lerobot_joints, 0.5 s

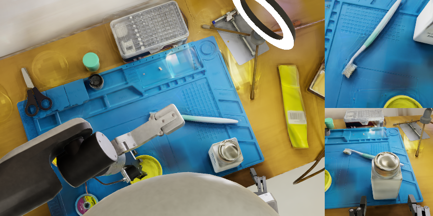R joints -73 13 -19 -123 -4 -17 -29, 165 -185 62, 90 -6 -44, -7 -100 0, 69. L joints -61 28 96 -104 -60 61 2, 289 -14 19, 5 -30 -95, -98 -18 0, 13. Camera 110 -8 1107, 23 -9 -97, -36 -93 0
{"right_j1.pos": -72.9, "right_j2.pos": 13.4, "right_j3.pos": -19.0, "right_j4.pos": -122.9, "right_j5.pos": -3.6, "right_j6.pos": -16.9, "right_j7.pos": -29.4, "right_grip.pos": 99, "left_j1.pos": -60.6, "left_j2.pos": 27.9, "left_j3.pos": 96.2, "left_j4.pos": -104.5, "left_j5.pos": -60.2, "left_j6.pos": 60.8, "left_j7.pos": 1.8, "left_grip.pos": 18}

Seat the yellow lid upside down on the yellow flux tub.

{"right_j1.pos": -72.9, "right_j2.pos": 13.4, "right_j3.pos": -19.0, "right_j4.pos": -122.9, "right_j5.pos": -3.7, "right_j6.pos": -16.9, "right_j7.pos": -29.4, "right_grip.pos": 100, "left_j1.pos": -65.1, "left_j2.pos": 27.1, "left_j3.pos": 101.6, "left_j4.pos": -103.9, "left_j5.pos": -66.1, "left_j6.pos": 56.7, "left_j7.pos": 4.7, "left_grip.pos": 0}
